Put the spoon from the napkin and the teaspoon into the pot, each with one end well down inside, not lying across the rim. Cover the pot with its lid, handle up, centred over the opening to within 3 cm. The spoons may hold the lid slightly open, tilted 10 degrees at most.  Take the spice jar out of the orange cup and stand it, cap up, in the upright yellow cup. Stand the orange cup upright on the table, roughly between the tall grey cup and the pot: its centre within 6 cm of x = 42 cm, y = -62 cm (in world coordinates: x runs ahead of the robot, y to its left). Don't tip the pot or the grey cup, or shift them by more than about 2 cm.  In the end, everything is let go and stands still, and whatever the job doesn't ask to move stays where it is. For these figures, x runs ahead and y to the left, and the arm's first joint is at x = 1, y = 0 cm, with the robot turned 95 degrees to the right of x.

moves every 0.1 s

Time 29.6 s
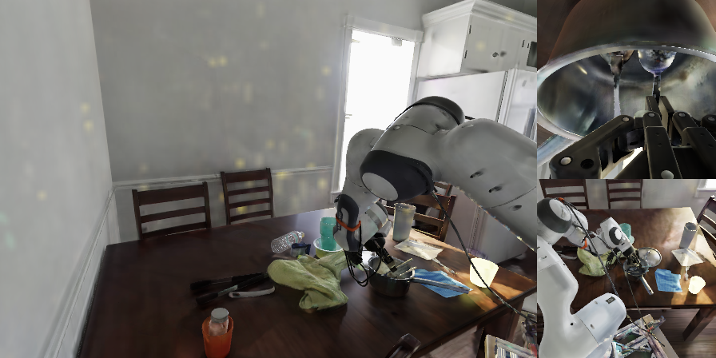C514 R619635469561579502497501600008e568513372

R498500500
R498499499
R499498498
R499498498
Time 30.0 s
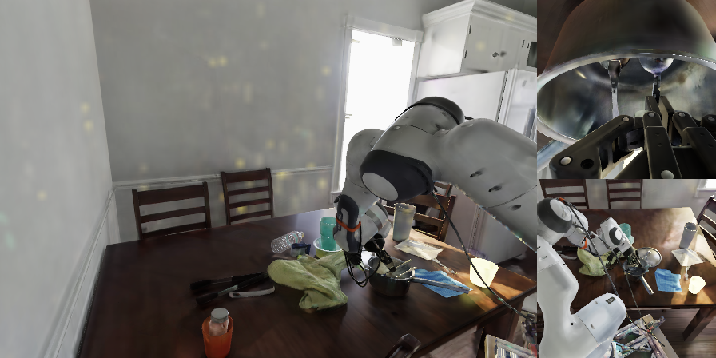C514 R619636469560580502497500600008e568513372

R500498498
R500498498
R501499498
R501499497
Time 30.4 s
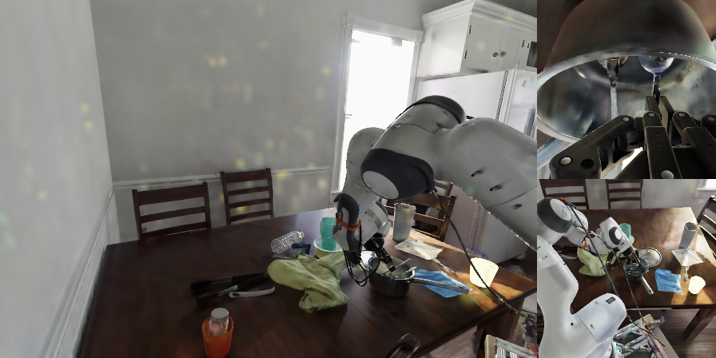C514 R618635470560580502497500600008e569513372

R502500497
R502500497
R501500498
hold
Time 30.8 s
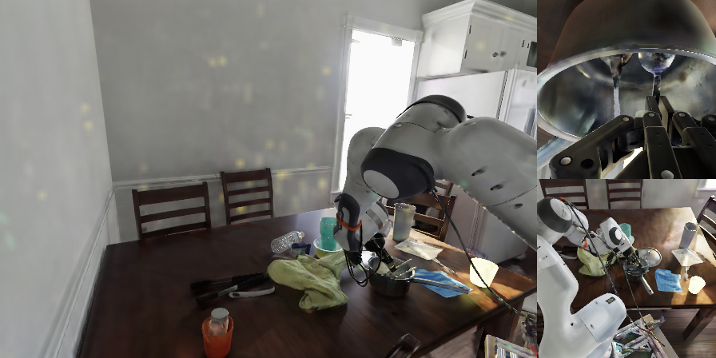C514 R619635469560580502497500600008e569512372

hold
hold
R500500500500500500517
R500500500500500500517
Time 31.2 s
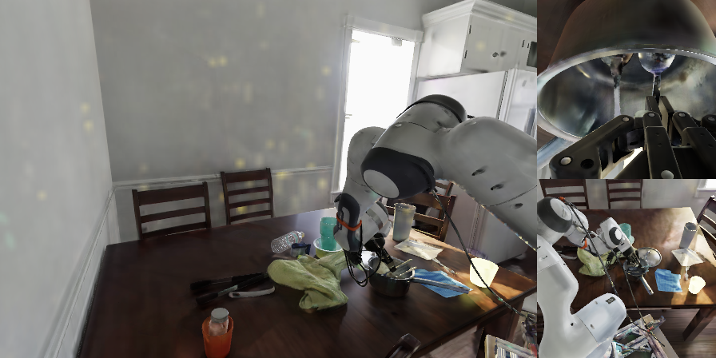C514 R619635469560580502497500600013e569512372

R500500500500500500516
R500500500500500500508
R496487500
R492473500
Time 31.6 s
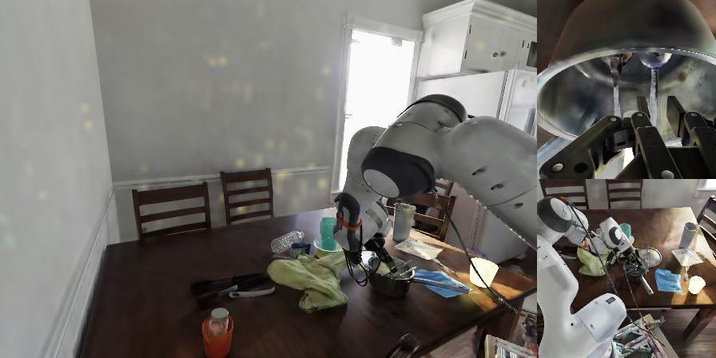C514 R618634469560580502496500600025e569511372

R487454500499499501500
R483439499498498501500
R485440507495487506500
R489446514491475511500
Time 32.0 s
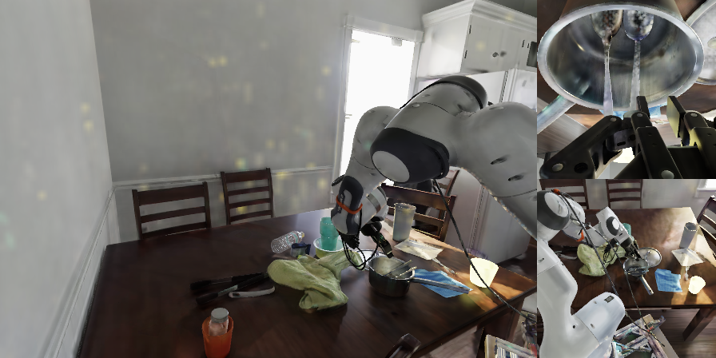C514 R614620472558581506489500599025e573503368

R498463520487464515500
R505477526485458518500
R509489530484454520500
R509494532485452520500
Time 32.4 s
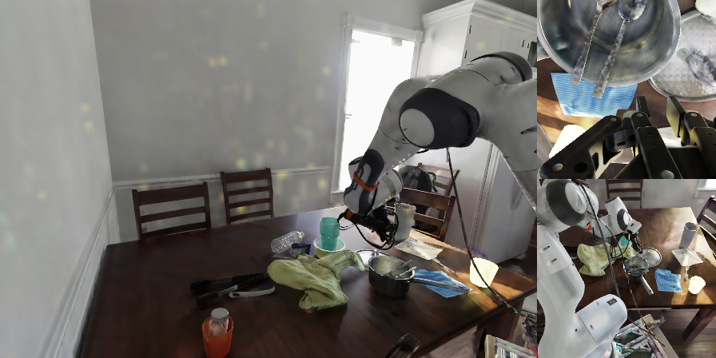C514 R615612480540590513451509587025e588492370

R508497534485452520500
R505499536486452520500
R502506541486453519500
R502515545486453517500
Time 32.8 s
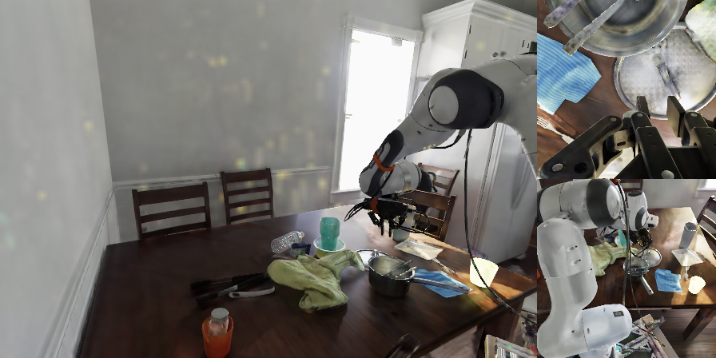C514 R618610491515598514416505553025e606488379

R501532546485458513500
R499548548485462510500
R497556542487471506500
R494558536489479504500
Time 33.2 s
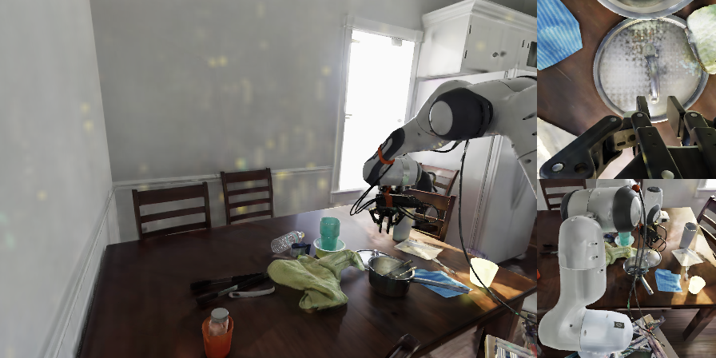C514 R620614502502600506402501521025e613495390

R493549524492487502500
R492536515494492502500
R493526507495495502500
R494520503496496502500
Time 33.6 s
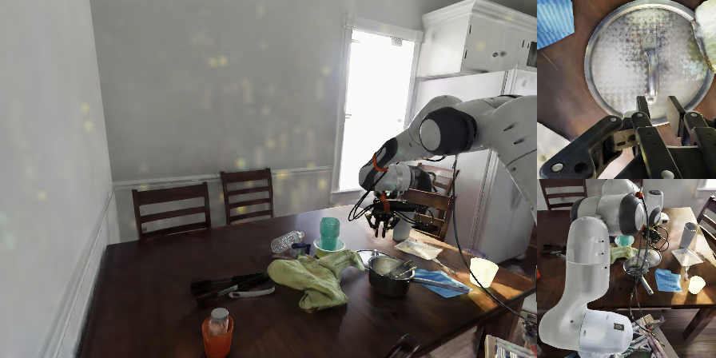C514 R619620506502600504401502514025e613503396

R496518501496497502500
R497519499496497502500
R498519499496498502500
R500516500
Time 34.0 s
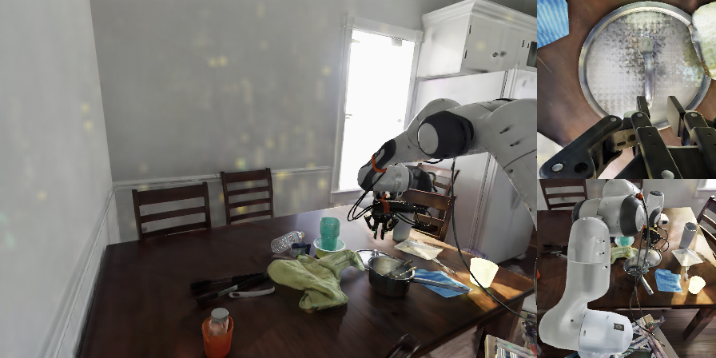C514 R618623506500600501401500512025e613505398

R501510501
R500504501
hold
R500496499
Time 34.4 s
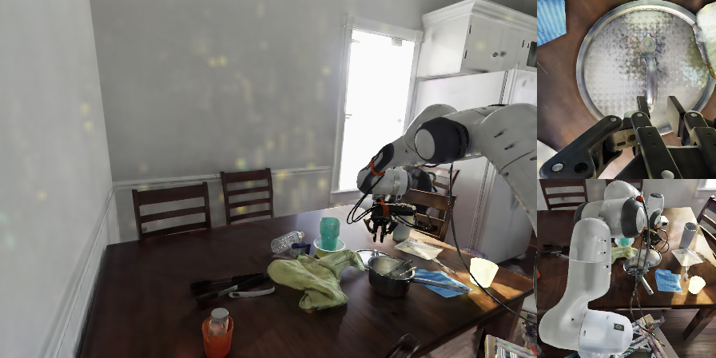C514 R618626507500600499401500511025e613508399

R500496498
R501497498
R501497497
R501497497
R500498497
R500498497
R499498497
R499499497
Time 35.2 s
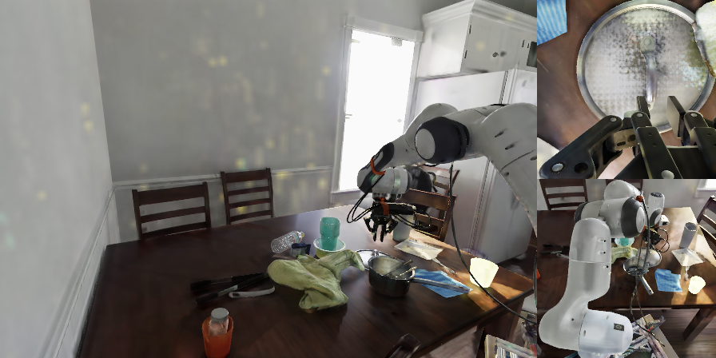C514 R618625507500600500401500511025e613507399

R500499497
R500500497
R500501497
R500501498
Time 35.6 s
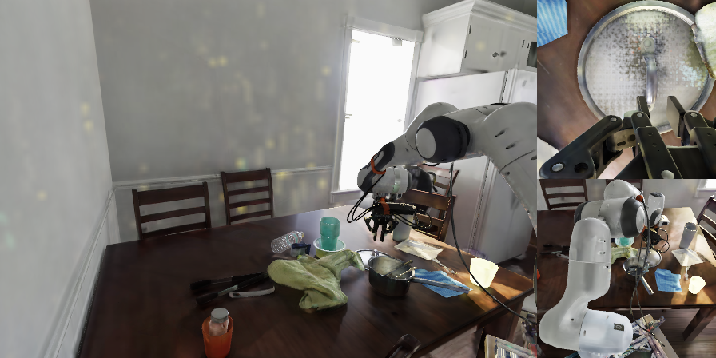C514 R618625506500600499401500512025e613507399

hold
R498510499501499499518
R497520499501497499518
R497529500501497499516
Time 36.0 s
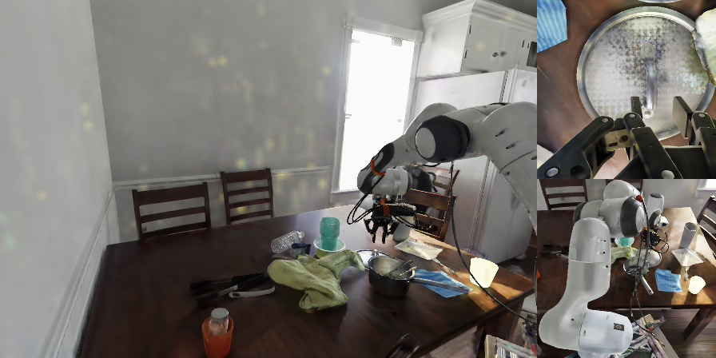C514 R618627505500600498401500511039e613507399

R498536503502497500507
R499536506502498500500
R500534509
R501529510
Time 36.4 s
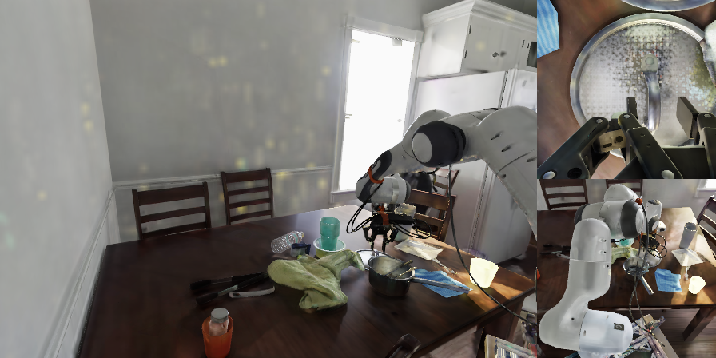C514 R617635503501600497401501510043e612510400

R501525511503498500500
R501518512503498500500
R500513513503499501500
R500510513
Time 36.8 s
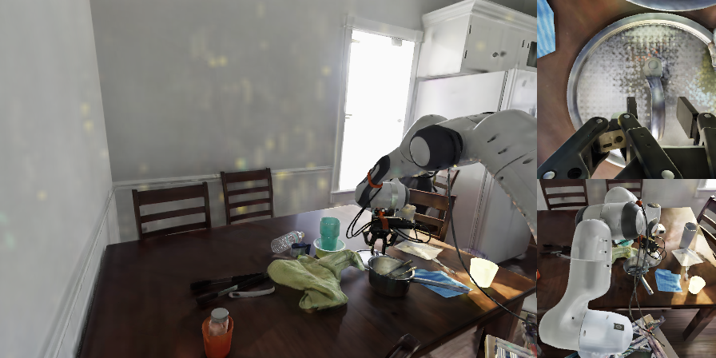C514 R618638503501600498400501510043e612512401

R500508513
R500508513
R500508513
R501507511
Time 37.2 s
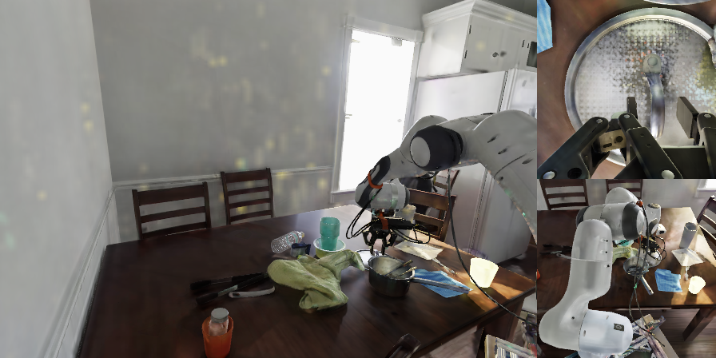C514 R618639504500600499400500509043e612512402

R501506509
R500504506
R499501504
R499499501
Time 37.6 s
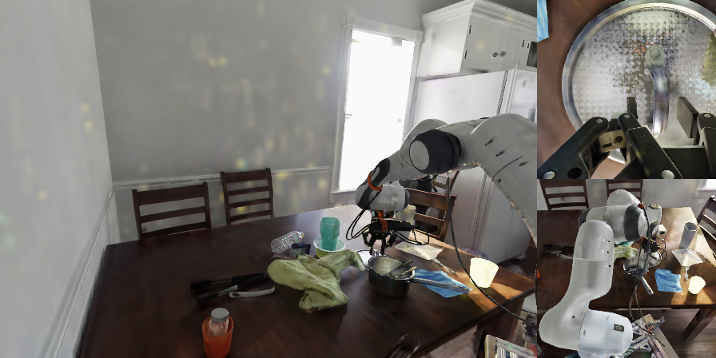C514 R618641506500600500400500509043e613515403

R499498500
R500498498
R500499498
R500499497
R500499497
R500499497
R500499497
R500499497
R500499497
R500499497499500500460
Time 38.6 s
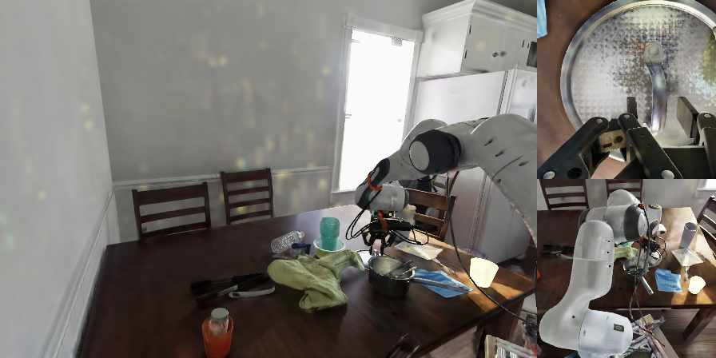C514 R618641506500600501400500509042e613515403

R500499497499500500460
R500499497499500500460
R500499497499500500469
R501499498499500500478
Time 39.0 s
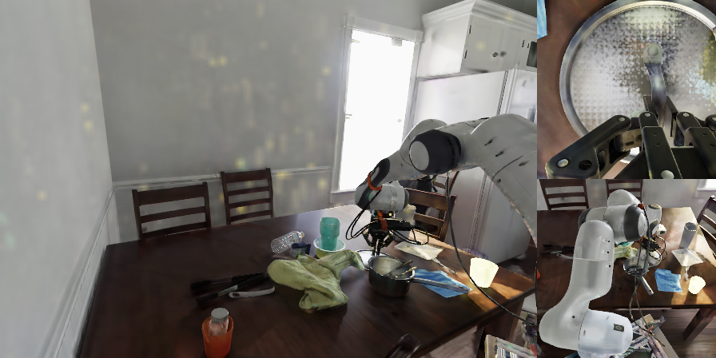C514 R618641506500600500400500509014e613515403

R501499498499500500487
R501499498499500500487
R501499498499500500487
R509498502
R518497507
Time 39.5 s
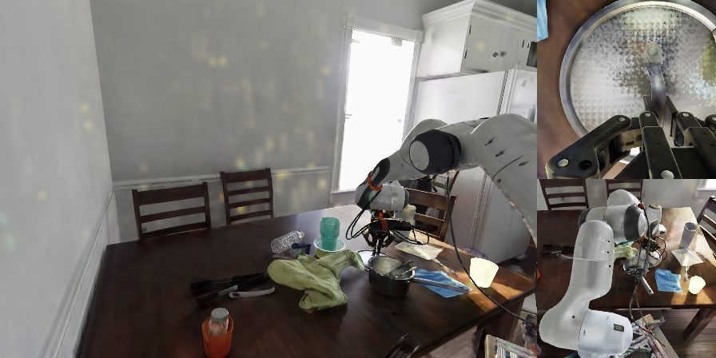C514 R618641506500600499400500509013e613515403

R524490512
R527484516
R520464517
R511447515
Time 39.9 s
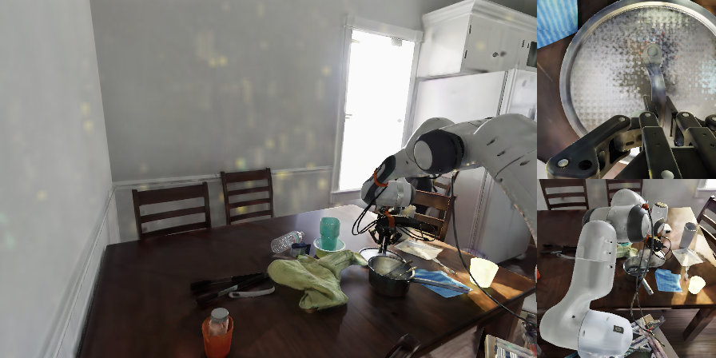C514 R625636507499600498400499510013e616513403

R503431512
R500422508
R498422498502499498490
R497426488502499497490
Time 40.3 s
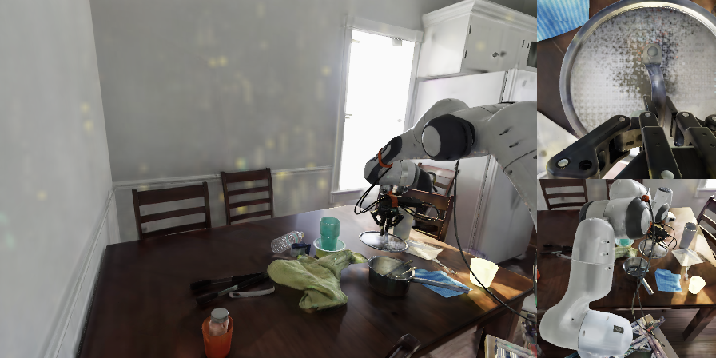C514 R625616509498600499400498508013e617505398

R492448467501500496490
R487468448501501495490
R484486434500502495490
R483495429502502495490
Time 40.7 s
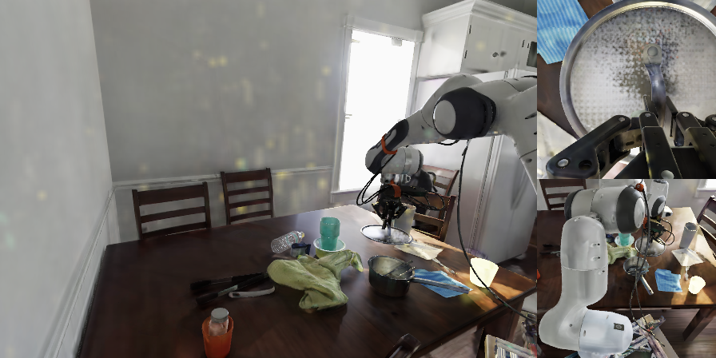C514 R621606496500600497400500507013e616493388

R483498429503502495490
R484497429504502496490
R484498432505502496490
R485499436505502497490
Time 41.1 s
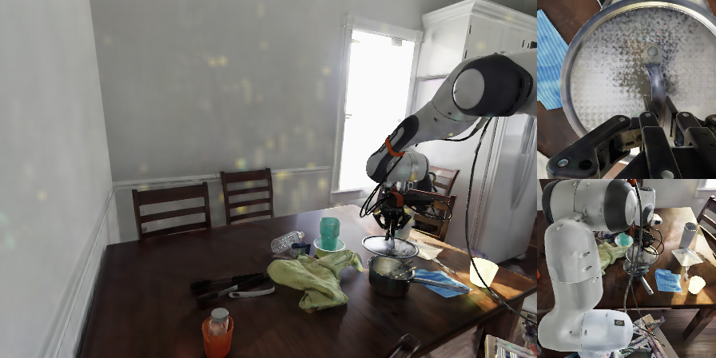C514 R615608475503600495400504507013e615483375

R489508453506502497490
R493516469506502498490
R499519487506502498490
R502520500506502498490
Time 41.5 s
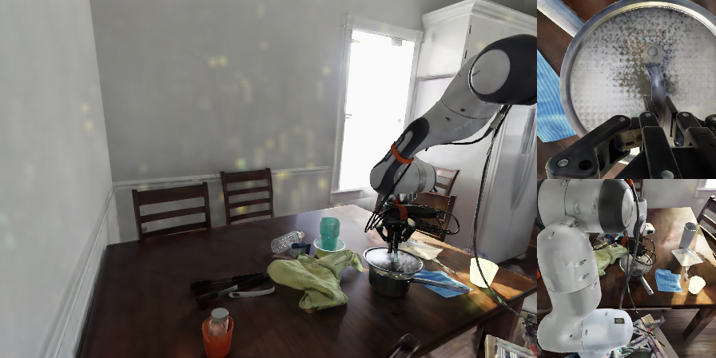C514 R613614462504600495400505507013e616479369

R502516509506502498490
R500514514505502499490
R499509515505502499490
R498505516505502499490
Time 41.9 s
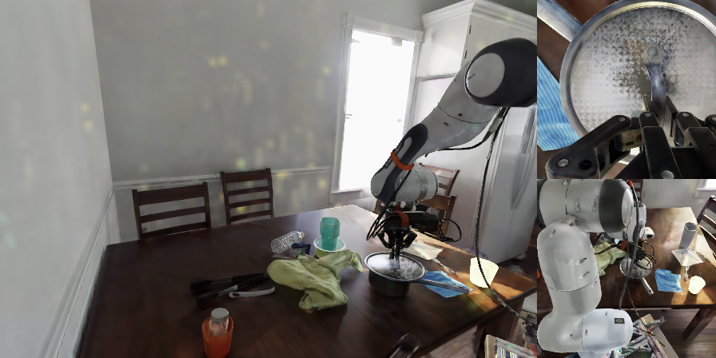C514 R614618460505600496400506507013e615480370

R497502516505502500490
R497499516505502500490
R497499516505502500490
R497499516505502500490
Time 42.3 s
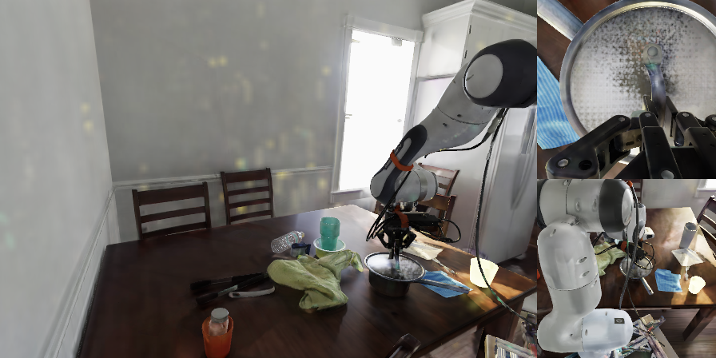C514 R614619461505600497400505507013e615480370

R498499513504502500490
R498500510
R499500507
R500500505
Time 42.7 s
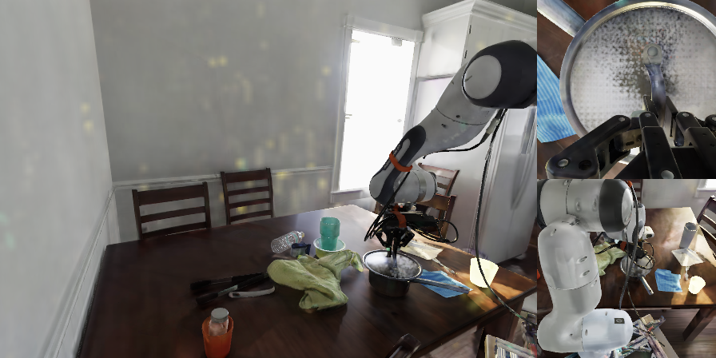C514 R613619464505600500400505509013e615480371

R501500503
hold
hold
hold
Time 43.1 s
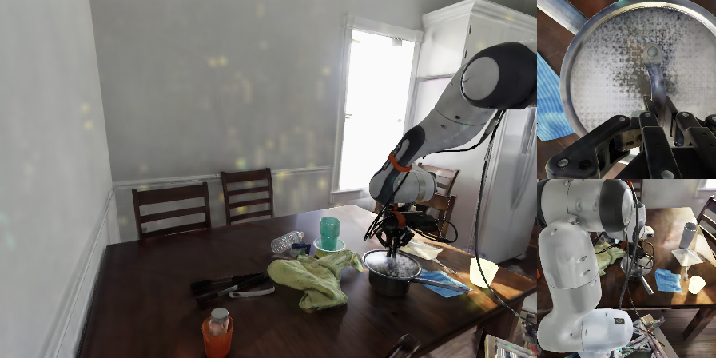C514 R613619464505600500401505509013e615481371

hold
hold
R500499499500500500540
R500499499500500500540
R500499499500500500540
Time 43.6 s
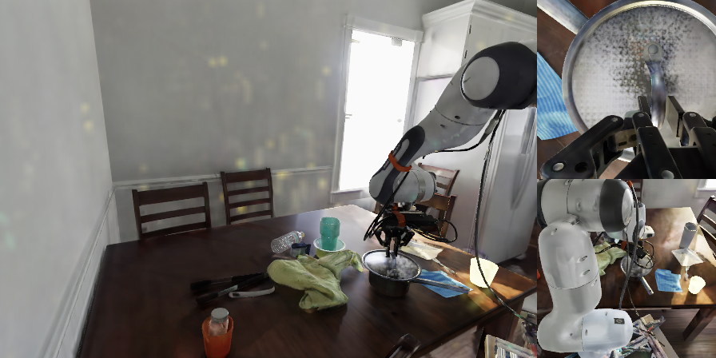C514 R613618465505600501401505509027e615481371

R500500498499500500540
R497487496499500500540
R494475494499500500540
R483457487499498500540
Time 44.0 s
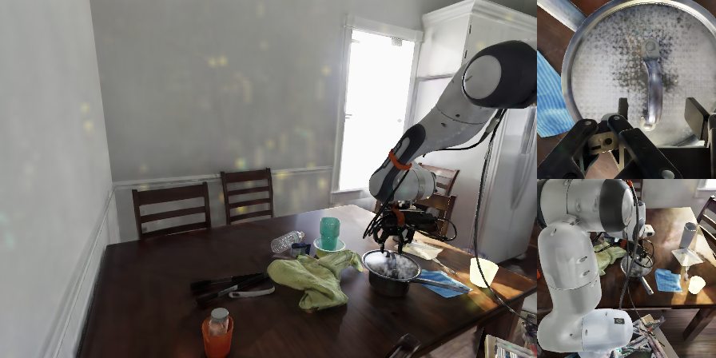C514 R612616465505600501401505509061e615480370

R473442480499496499532
R453449468499491499523
R438462457499487500515
R428482448499483500506
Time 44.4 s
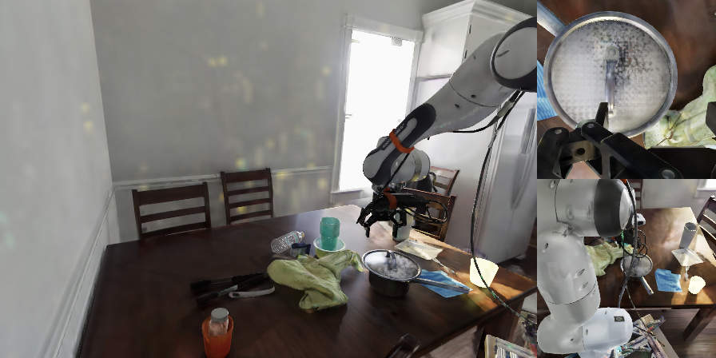C514 R597602460503600502400503500089e617475360

R426496443498482499500
R428503443498481499500
R429504446499481499500
R431503448499481499500
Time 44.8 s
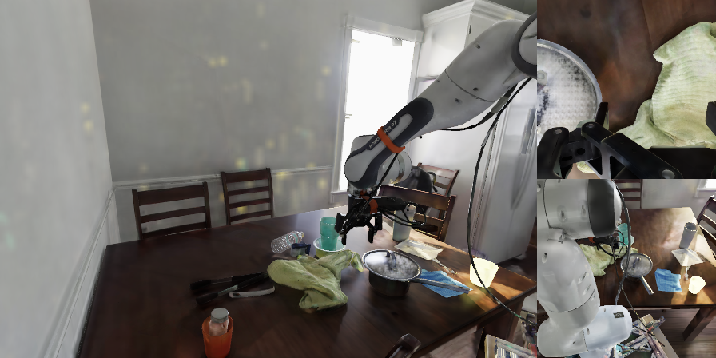C514 R572602445502600500402502480089e615473354

R431502450500481499500
R431501452500481500500
R430501452500480500500
R429501454500481500500
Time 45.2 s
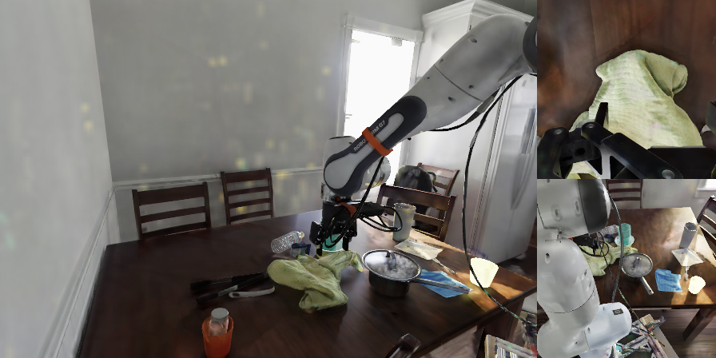C514 R549602430502600500408502461089e611473351

R427502457501481500500
R425503459500481500500
R423506461500481500500
R422510462499482499500
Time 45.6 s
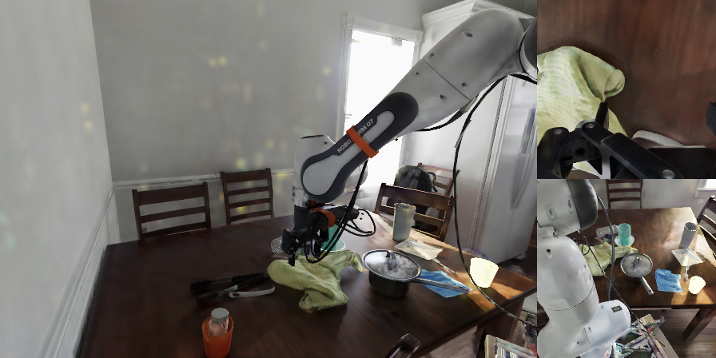C514 R526601415499600501418500443089e605474350

R422513463499482499500
R422517463499483498500
R422520463499483498500
R423523464500484497500
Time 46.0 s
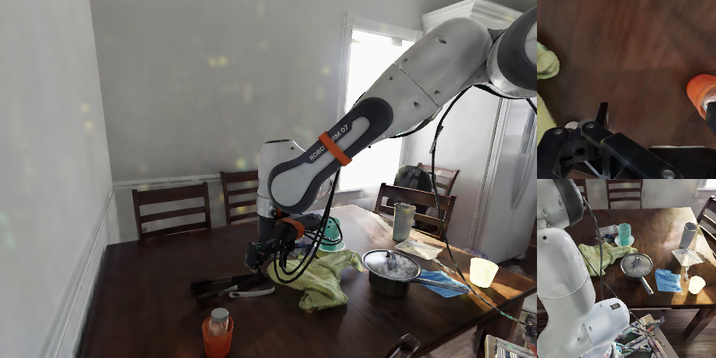C514 R502604401497600500429498430089e595479352

R423526465500485497500
R430527470500488497500
R436528474501490496500
R452524483501492496500
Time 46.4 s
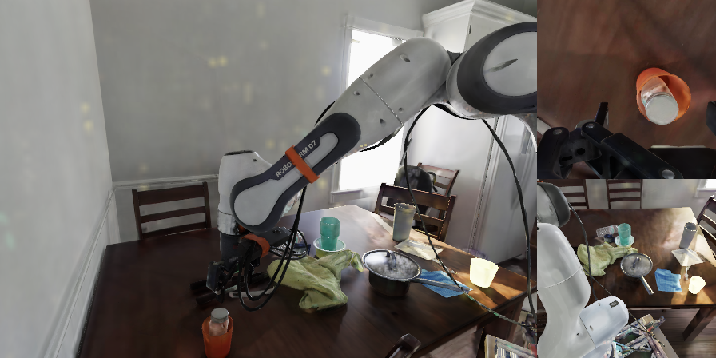C514 R482609390497600499439497421089e583487354

R464520489501494496500
R479514496501497497500
R490509501502498497500
R497506503502499497500
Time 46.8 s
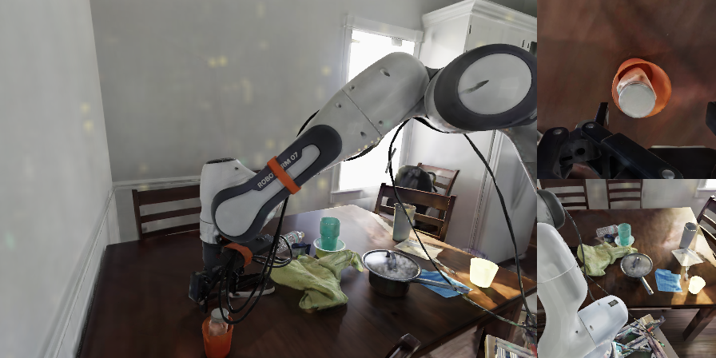C514 R474613387497600498441497419089e577492355

R501504502502499497500
R502504501502499497500
R503504501502499497500
R502504500501500497500
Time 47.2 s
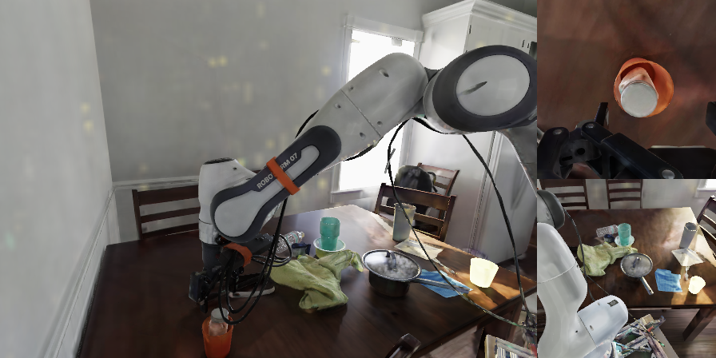C514 R474613388499600499442499419089e577492356

R501503500
R500502501
R500501502
hold
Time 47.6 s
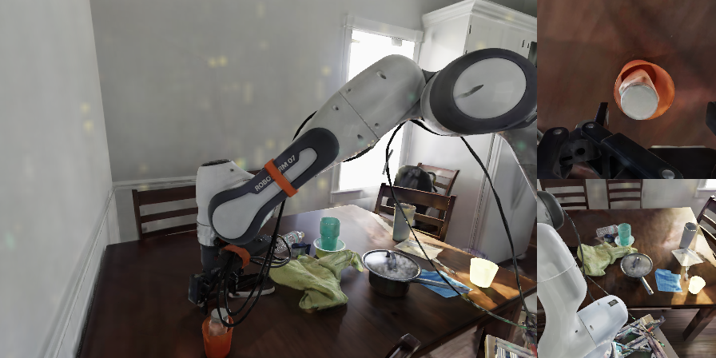C514 R474614388500600500442500419089e576493356

hold
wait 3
R497508502
R495517505
R494526506
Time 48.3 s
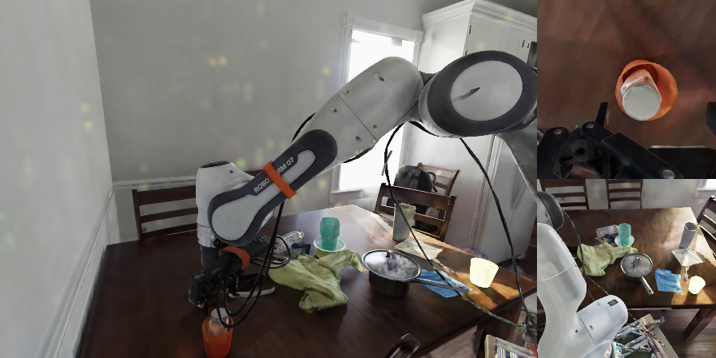C514 R475615388501600500441500419089e575494356

R494533505
R494536504
R493536503
R493534502
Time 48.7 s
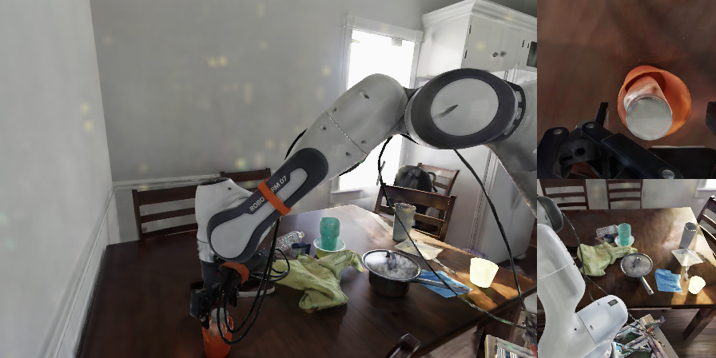C514 R475625389503600499442501419089e571499358

R493531502501500503500
R493526502501500503500
R493522502501500503500
R493514502
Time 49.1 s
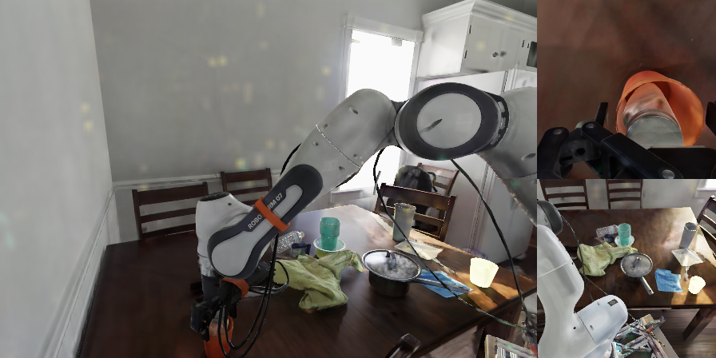C514 R475633389503600499442501419089e568503359

R493507503
R494503503
R494501502
R495500502
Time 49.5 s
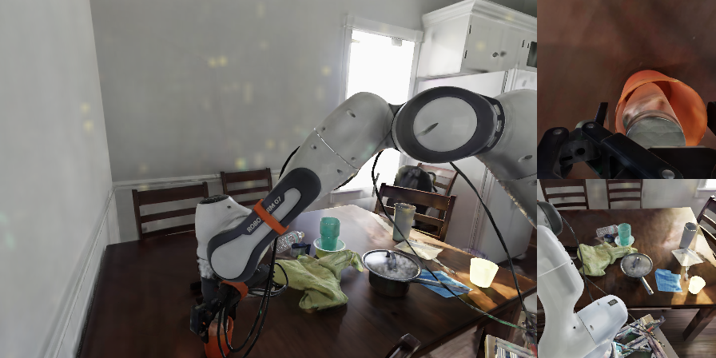C514 R474634389502600499442501419089e568504359

R495501502
R497501501
R499502501
hold
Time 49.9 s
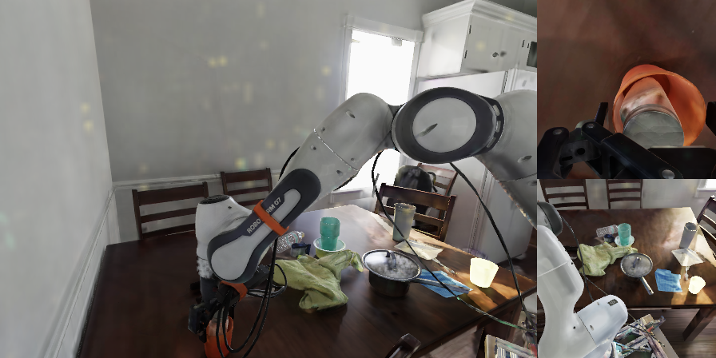C514 R473634390500600500442500419089e568504359

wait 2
R502499499
R502499499
R502499499
R502499499
R502499499
R502499499
R501499499500500500460
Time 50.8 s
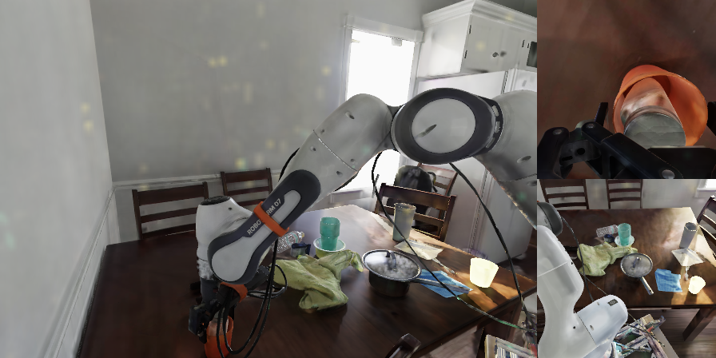C514 R473635390500600500442500419087e568504359

R501498499500500500460
R501498500500500500460
R501498500500500500460
R501498500500500500460
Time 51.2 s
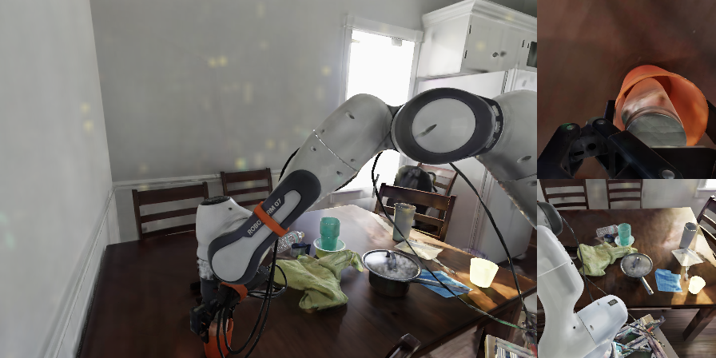C514 R473635390500600500442500419077e568504359

R501498500500500500460
R505485503499500501490
R509472506498500501490
R515453511496500503490
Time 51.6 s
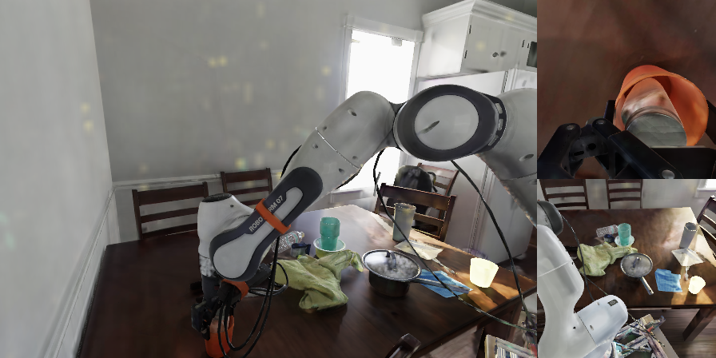C514 R474632391499600500441500419077e570502360

R521439514494500503490
R532432518493500503490
R541431521492501503490
R551440527493503503490
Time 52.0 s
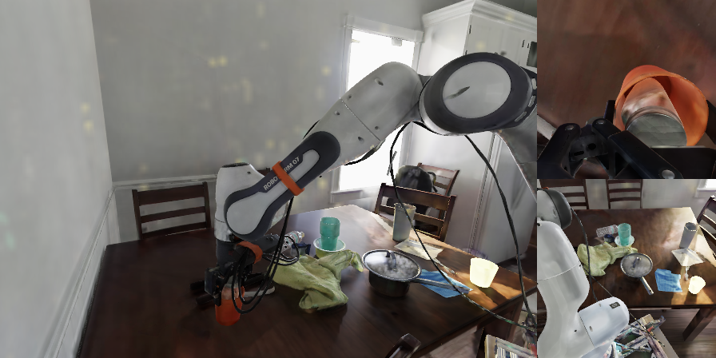C514 R481614400495600497438495422077e580492360

R558449531493504503490
R566464537494506502490
R570476540495508501490
R572486543496509501490
